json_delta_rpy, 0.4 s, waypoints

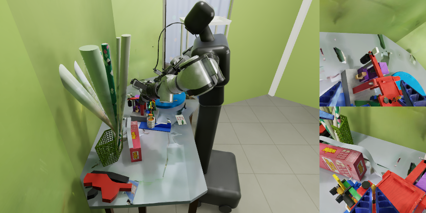R 345 38 230, 59 70 -41, 73 -68 -11, 7. L 379 173 298, 72 -53 -44, -21 -78 59, 82. Camera 58 1124 886, 17 -81 -57, -98 -20 0

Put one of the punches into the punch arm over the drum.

{"right": {"position": {"x": 0.0, "y": 0.0, "z": -6.0}, "rotation": {"roll": -0.1, "pitch": 0.0, "yaw": 0.1}, "grip": 0.00}, "left": {"position": {"x": -0.9, "y": -0.4, "z": -0.7}, "rotation": {"roll": 0.1, "pitch": 0.0, "yaw": 0.0}, "grip": 0.80}}
